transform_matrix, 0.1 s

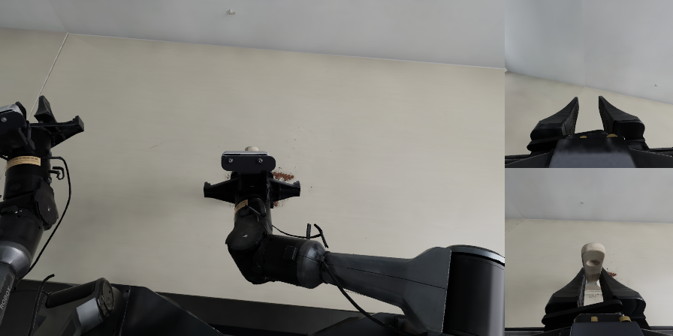R 266 40 186, 83 9 -54, 10 -99 0, 23. L 304 429 279, 91 38 -16, 39 -92 1, 35. Camera -24 17 790, 43 3 -90, 9 -100 1
right matrix: 0.542 0.101 0.834 0.266 0.053 -0.995 0.085 0.040 0.839 -0.002 -0.545 0.186; gripper: 0.023
left matrix: 0.140 0.389 0.911 0.304 0.074 -0.921 0.382 0.429 0.987 0.013 -0.158 0.279; gripper: 0.035

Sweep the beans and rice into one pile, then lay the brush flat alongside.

right matrix: 0.544 0.233 0.806 0.236 0.131 -0.973 0.192 0.043 0.829 0.001 -0.560 0.185; gripper: 0.000
left matrix: 0.140 0.388 0.911 0.304 0.073 -0.921 0.382 0.429 0.987 0.013 -0.157 0.279; gripper: 0.036
